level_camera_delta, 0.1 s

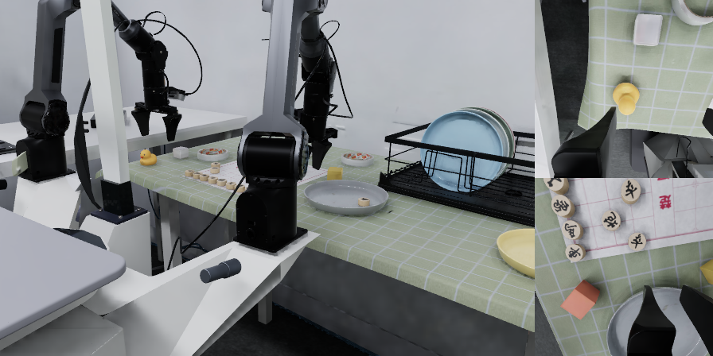R 97 307 1056, -7 99 11, 80 -1 61, 38. L -302 282 1287, 0 100 0, 80 0 -59, 99. Camera 372, 0 30 95, 100 0 0

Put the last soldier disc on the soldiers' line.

R524502480501496501501 L500500500500500500501
